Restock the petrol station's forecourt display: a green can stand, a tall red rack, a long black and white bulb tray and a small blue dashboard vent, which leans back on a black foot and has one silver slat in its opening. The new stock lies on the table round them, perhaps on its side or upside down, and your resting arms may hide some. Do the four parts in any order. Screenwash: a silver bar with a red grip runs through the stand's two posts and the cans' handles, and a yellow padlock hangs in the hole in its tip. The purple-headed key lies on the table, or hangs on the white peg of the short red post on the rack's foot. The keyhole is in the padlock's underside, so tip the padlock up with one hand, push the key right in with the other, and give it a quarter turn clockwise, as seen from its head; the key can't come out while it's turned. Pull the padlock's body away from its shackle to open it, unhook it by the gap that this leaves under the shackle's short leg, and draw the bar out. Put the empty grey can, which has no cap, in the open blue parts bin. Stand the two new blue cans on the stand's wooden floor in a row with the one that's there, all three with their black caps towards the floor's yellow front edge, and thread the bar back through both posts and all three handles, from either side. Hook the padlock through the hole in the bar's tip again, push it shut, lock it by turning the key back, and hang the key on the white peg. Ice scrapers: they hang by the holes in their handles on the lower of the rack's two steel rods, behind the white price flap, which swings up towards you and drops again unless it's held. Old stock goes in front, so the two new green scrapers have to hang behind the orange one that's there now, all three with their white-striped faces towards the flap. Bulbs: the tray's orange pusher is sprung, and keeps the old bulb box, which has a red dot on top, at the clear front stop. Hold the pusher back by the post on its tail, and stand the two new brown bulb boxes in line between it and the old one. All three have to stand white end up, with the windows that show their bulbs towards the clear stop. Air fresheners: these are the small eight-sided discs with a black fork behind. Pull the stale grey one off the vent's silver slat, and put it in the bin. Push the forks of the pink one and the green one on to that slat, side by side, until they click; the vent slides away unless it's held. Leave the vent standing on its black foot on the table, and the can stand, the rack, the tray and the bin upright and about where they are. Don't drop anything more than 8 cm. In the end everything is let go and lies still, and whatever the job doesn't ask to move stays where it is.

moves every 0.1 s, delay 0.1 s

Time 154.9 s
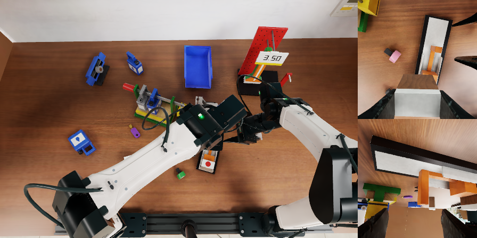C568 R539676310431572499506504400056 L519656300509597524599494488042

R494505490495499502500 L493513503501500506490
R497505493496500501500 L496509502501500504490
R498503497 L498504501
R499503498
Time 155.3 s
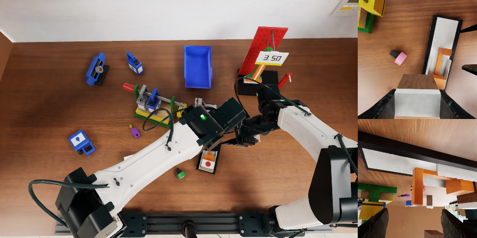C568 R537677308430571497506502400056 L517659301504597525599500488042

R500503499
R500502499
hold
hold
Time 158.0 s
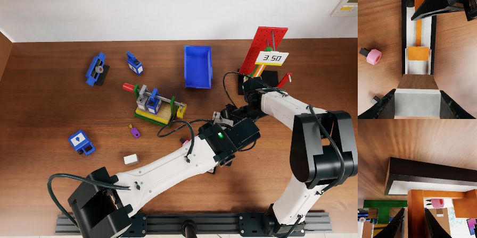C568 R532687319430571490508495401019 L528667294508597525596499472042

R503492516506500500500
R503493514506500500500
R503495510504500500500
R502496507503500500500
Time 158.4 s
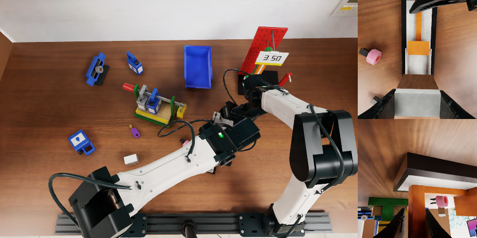C568 R532686321430571492509498400019 L528667294508597524596499472042

R502497505
hold
hold
hold
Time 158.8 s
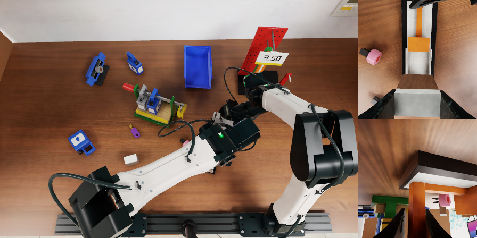C568 R533685323430571493509500400019 L528667294508597525596500472042

L501506502
L502513503
L500520502
L497524500498500503490
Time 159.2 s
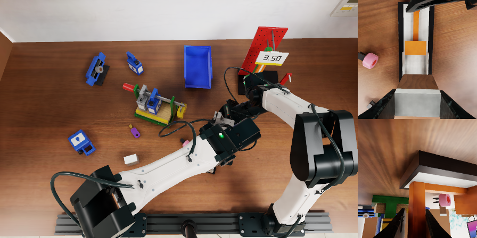C568 R533685323430571494509500400019 L529669295509596526596498472042

L496522500
L496520500
L496513499
L496507499
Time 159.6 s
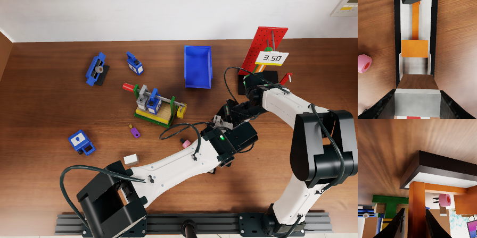C568 R533685323430571494509500400019 L529676295508597525596500472042

L497502500
L498501500
L498501500
L498501500
L498501499
L498501499
hold
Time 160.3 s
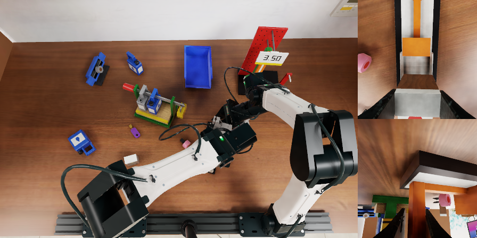C568 R533685323430571494509500400019 L529677295507597524596500471042

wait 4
L500500501
hold
hold
L500501501
L499501501
L499501502
L499501502
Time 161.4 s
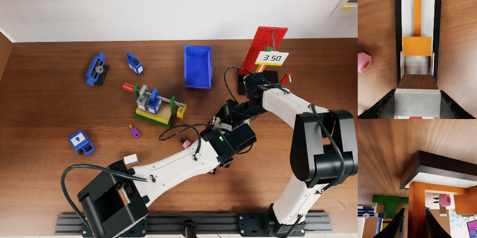C568 R533685323430571494509500400019 L528677294507597524596501471042

hold
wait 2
L500501501
L500502501
L500502500
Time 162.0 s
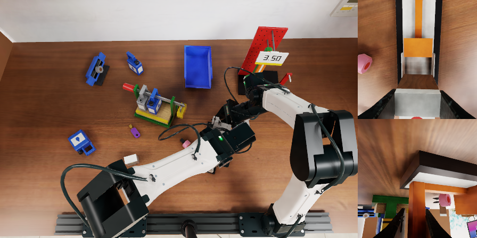C568 R533685323430571494509500400019 L528678295507597524596500471042

L500502500
L500502500
L500502500
L500503499
L500503499
L500503499
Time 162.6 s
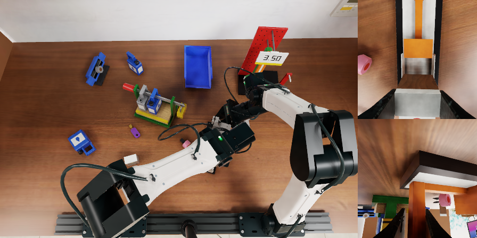C568 R533685323430571494509500400019 L528678295507597525596500472042

L500503500
L500503500
L500502499
L500502499
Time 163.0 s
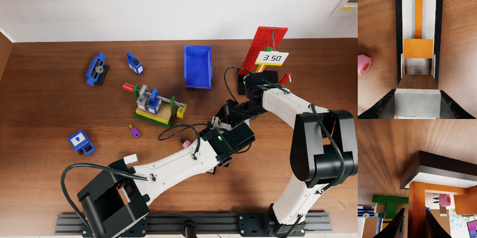C568 R533685323430571494509500400019 L528678295507597525596500472042

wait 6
L499503496
L498505493
L498507493
L498507494
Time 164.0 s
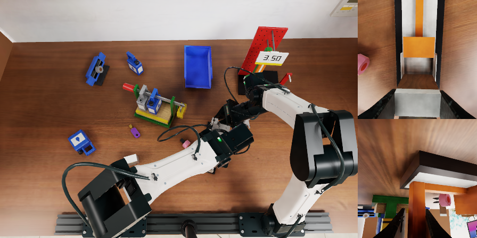C568 R533685323430571494509500400019 L528680295507597524596500471042

L498504496
L498501497
L499499498
L499499498
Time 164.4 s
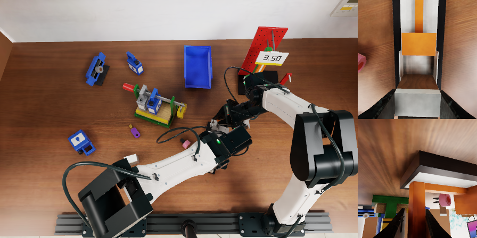C568 R533685323430571494509500400019 L528682294508597524596500471042

L499499498
L499499498
L499499498
L499499499
L499499499
hold
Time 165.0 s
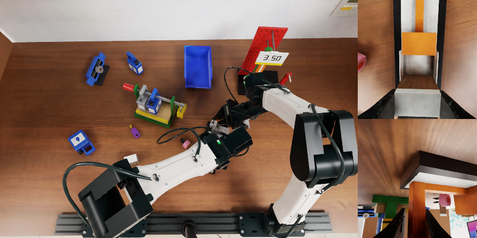C568 R533685323430571494509500400019 L528682294507597524596500472042

hold
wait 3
L499499499500499499519
L500499500500499499519
L500498500500499499513
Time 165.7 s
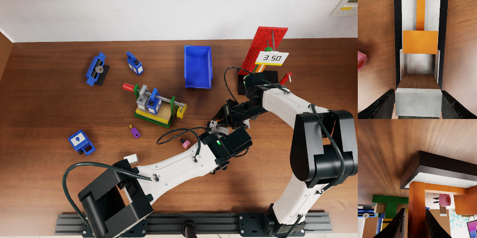C568 R533685323430571494509500400019 L527683293506597524596501472053

L504495502
L504495502
L504495502
L504472503502500497500
L506450503504500495500
L483452504506494495500
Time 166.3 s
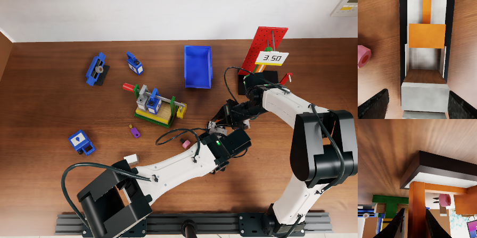C568 R533685323430571494509500400019 L525681292504597523596502473059

L459467504508488497500
L437488500508483500506
L428502501508479502506
L426504499509479503506
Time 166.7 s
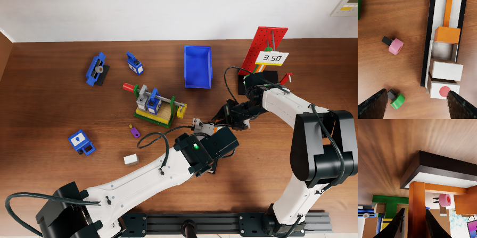C568 R533685323430571494509500400019 L513669291506595530599499483063

L427502498510479502500
L425501497509479503505
L424501496509479504500
L423502495508480505505
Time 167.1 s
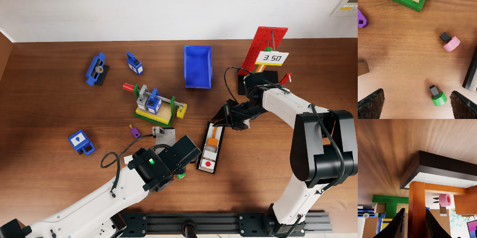C568 R533685323430571494509500400019 L488668288498592539600500505069

L424502495508482505500
L436509498507485503500
L447515501506489503500
L470521503502495503500
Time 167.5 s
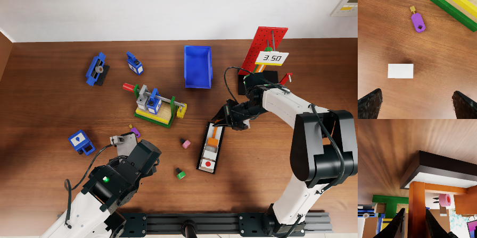C568 R533685323430571494509500400019 L465668287489587548596497528073

L487523504499500504500
L497517502497503504500
L497513499496502504500
L497508500497501503500
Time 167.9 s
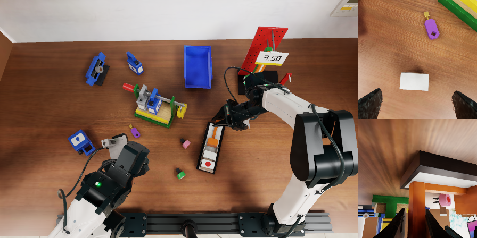C568 R533685323430571494509500400019 L461672288487586550595496531073

L497507500498501502500
L497507500498501502500
L498507500497501502500
L499505500498501502500
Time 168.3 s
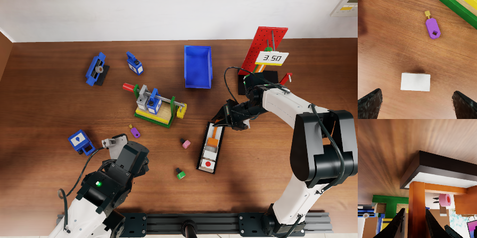C568 R533685323430571494509500400019 L460673288487586550595497530073

L499504500
L500501500
hold
hold
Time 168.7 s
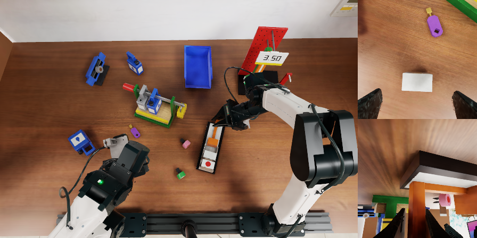C568 R533685323430571494509500400019 L460674288486586548595499530073

hold
L499510504500501500500
L498520508500502500500
L496525505498503501500
L497525502496504501500
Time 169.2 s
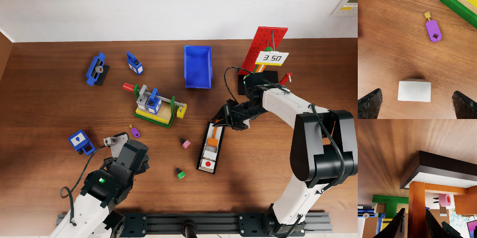C568 R533685323430571494509500400019 L459678291486585551595498530073

L499520502497503500500
L500518502498503500500
L500513500
L500508498
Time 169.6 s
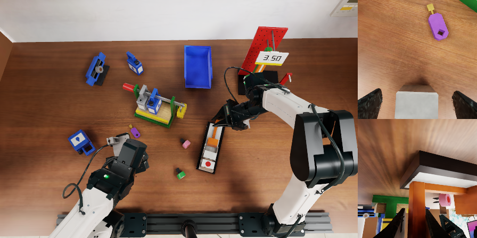C568 R533685323430571494509500400019 L459684292486586549596499528073

L501502499
L502501499
L502501499
L502501499
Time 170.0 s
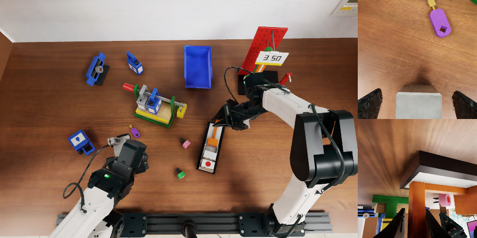C568 R533685323430571494509500400019 L458685292486586548596500527073

hold
hold
hold
hold
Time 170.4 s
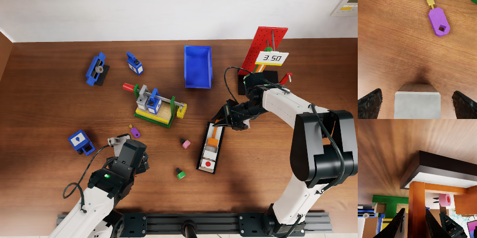C568 R533685323430571494509500400019 L459686292487587548596500527073

hold
L500501500500500500460
L500501500500500500460
L500500500500500500476
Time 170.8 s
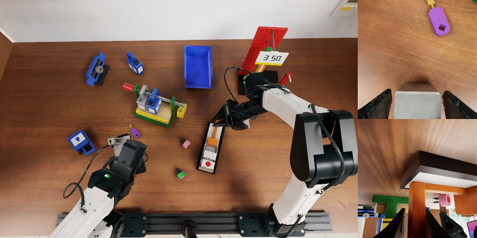C568 R533685323430571494509500400019 L459686292487587548596500527047

L500500500500500500487
L500500500500500500487
L500500500500500500487
L504474502502500499490
L508447504503501498490
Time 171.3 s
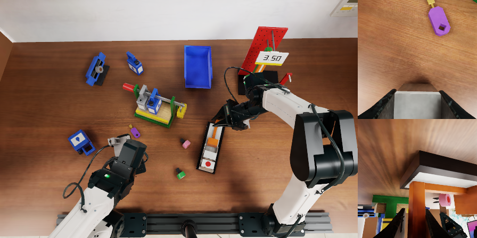C568 R533685323430571494509500400019 L458686291487587547596500527042

L531439513506505498490
L554443523509509497490
L569460519507511498490
L572471517505510498490
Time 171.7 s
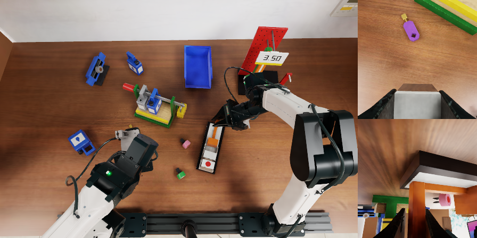C568 R533685323430571494509500400019 L470672293493587549599499515042

L576473517506510497490
L578470518507511496490
L580470516506513496490
L581471514505516497490
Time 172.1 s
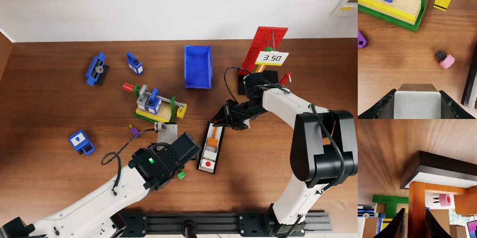C568 R533685323430571494509500400019 L496667296502587549600500497042

L580473512503517498490
L579475510502517499490
L568486509502515498490
L558497508503513497490
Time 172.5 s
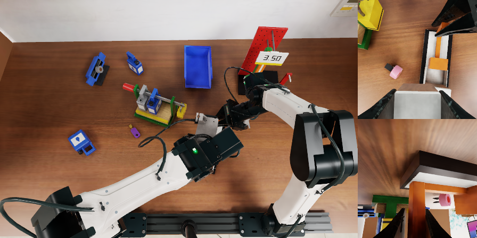C568 R533685323430571494509500400019 L522662299512586549598499479042

L529511508502507499490
L507518507500503502490
L498511504
L496508502
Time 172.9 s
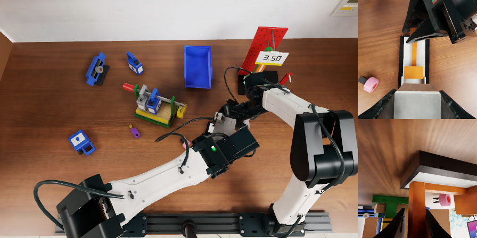C568 R533685323430571494509500400019 L531666301516586548596498472042

L498503503
L499501503
L499501503
L499501503
L499501503
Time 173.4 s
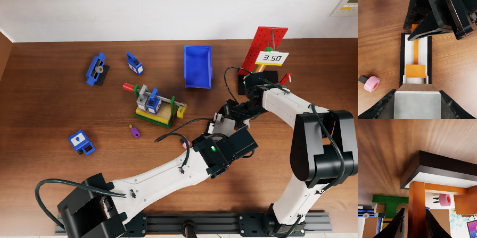C568 R533685323430571494509500400019 L531667301515586548596499471042

L500500502
hold
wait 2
L500505500
L499512500
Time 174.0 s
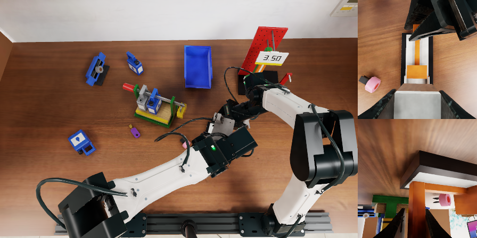C568 R533685323430571494509500400019 L531668301515586548596499471042

L497519499499499501490
L495523498498499503490
L496522499
L497520499
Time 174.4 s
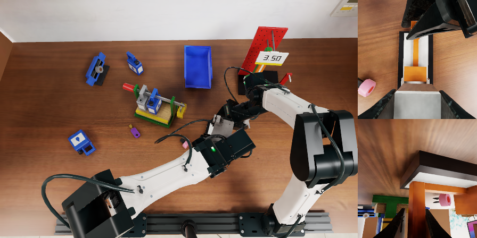C568 R533685323430571494509500400019 L531673302515586548596499471042

L496514499
L496508499
L497503499
L498502499
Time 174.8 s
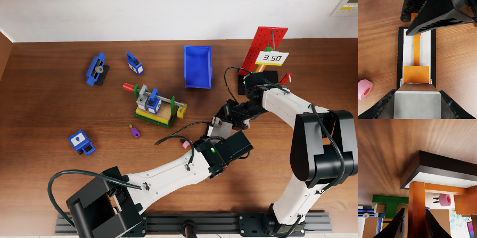C568 R533685323430571494509500400019 L531676302514587548596500472042

L498502499
L498502499
L498502499
L498501499
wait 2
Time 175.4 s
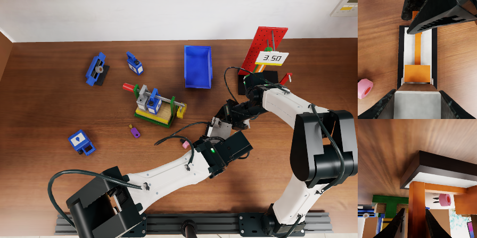C568 R533685323430571494509500400019 L530677301514587547596500472042

hold
hold
L500500500
hold
hold
L500500501
L500501501
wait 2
L500501501
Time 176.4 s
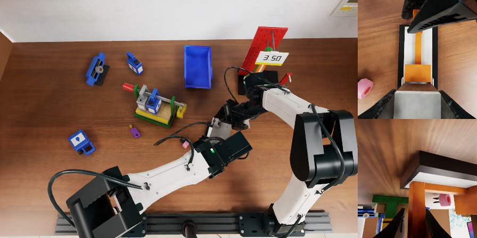C568 R533685323430571494509500400019 L530677301514587547596500472042

L500502501
L500502500
L500503500
L500502500
L500503500
L500503500
L500503500
L500504500
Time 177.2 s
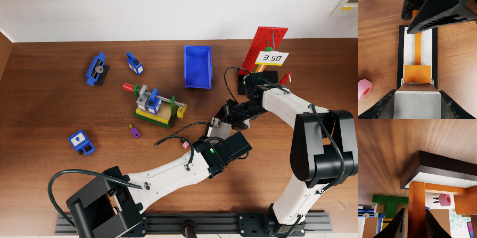C568 R533685323430571494509500400019 L530678301514587548596500472042

L500504500
L499504500
hold
hold
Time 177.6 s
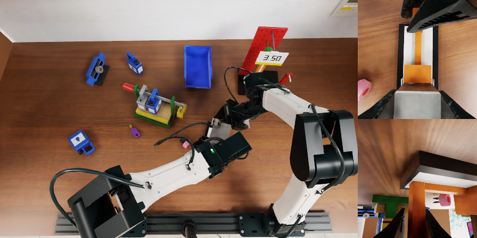C568 R533685323430571494509500400019 L530679301514587547596500472042

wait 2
L500503500
L500506500
L500509500
L500510500
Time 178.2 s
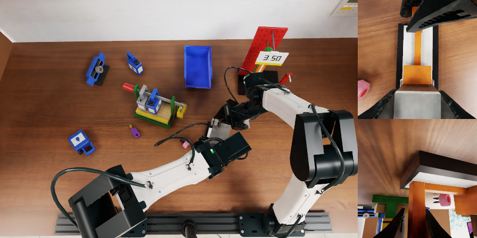C568 R533685323430571494509500400019 L530680302514587548596500472042

L500507500
L499503500
hold
hold
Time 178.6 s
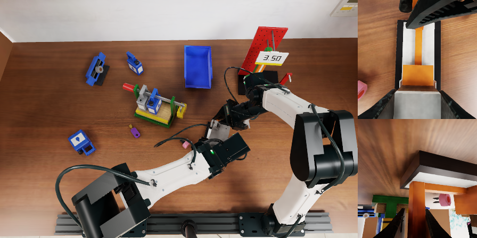C568 R533685323430571494509500400019 L530682302514587547596500472042

hold
hold
L501499500500500500519
L501499500500500500519
L501499500500501500514
